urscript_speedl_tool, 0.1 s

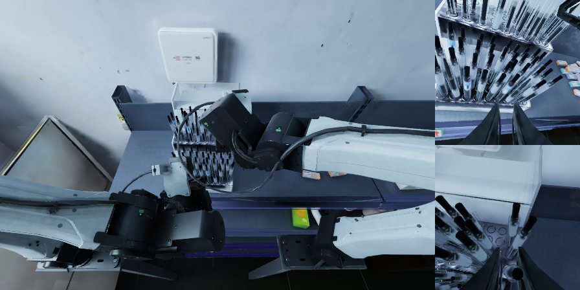R 38 365 339, -9 56 83, 99 -2 13, 18. L -47 426 214, 24 48 84, 93 -36 -6, 16. Camera 576, 0 79 61, 100 0 0

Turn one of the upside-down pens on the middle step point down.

speedl(in_tool([0.003, 0.001, -0.020, 0.01, 0.05, 0.00]), a=5) # right
rq_move(209) # right
speedl(in_tool([0.000, 0.000, 0.000, 0.00, 0.00, 0.00]), a=5) # left
rq_move(215) # left
